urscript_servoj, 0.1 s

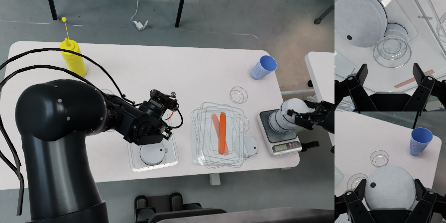R joints -2 -66 73 94 65 -24 -19, 389 -400 207, 64 29 -71, 41 -91 0, 82. L joints -93 10 39 -87 43 -16 21, 356 111 109, 21 -15 -97, 57 82 -1, 87. Camera 138 200 851, 34 -18 -92, -7 -98 17
servoj([-0.0354, -1.1590, 1.2715, 1.6357, 1.1321, -0.4221, -0.3340]) # right
rq_move(16) # right
servoj([-1.6164, 0.1674, 0.6804, -1.5147, 0.7421, -0.2781, 0.3730]) # left
rq_move(2) # left

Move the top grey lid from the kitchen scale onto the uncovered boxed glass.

servoj([-0.0291, -1.1674, 1.2853, 1.7256, 1.1559, -0.4646, -0.2799]) # right
rq_move(49) # right
servoj([-1.6581, 0.2012, 0.6690, -1.5658, 0.7204, -0.2759, 0.3978]) # left
rq_move(0) # left
